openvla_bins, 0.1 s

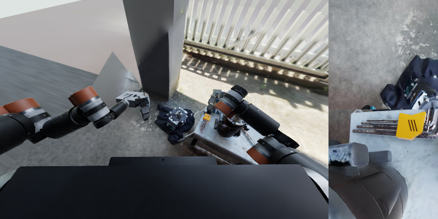R 340 22 771, -31 93 17, -76 -14 -64, 118, tips -102 -41 148, -148 -179 139, -121 -199 136, -91 -215 134. L -123 24 671, 3 83 56, -32 -52 79, 110, tips -103 46 145, -138 176 141, -109 192 140, -76 202 139. Base. Camera 947, 0 -61 -79

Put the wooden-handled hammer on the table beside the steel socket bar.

128 128 128 128 128 128 218 128 128 128 128 128 128 128 128 128 128 128 128 128 128 128 128 128 128 198 128 128 128 128 128 128 128 128 128 128 128 128 128 128 128
